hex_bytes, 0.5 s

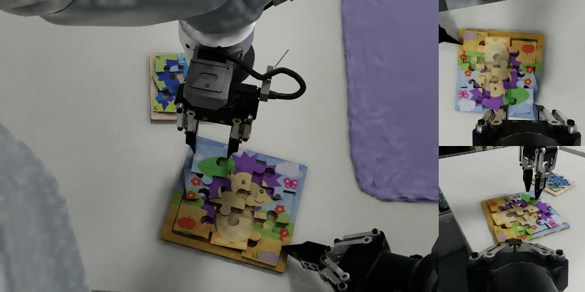R 171 838 382, -69 57 45, 55 0 84, 0. L 81 832 507, 5 100 -1, -99 5 16, 39. Camera 851, 9 85 52, 99 -11 0

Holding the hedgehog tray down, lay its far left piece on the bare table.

800800800800800800FFF8067F47378027EA800A51
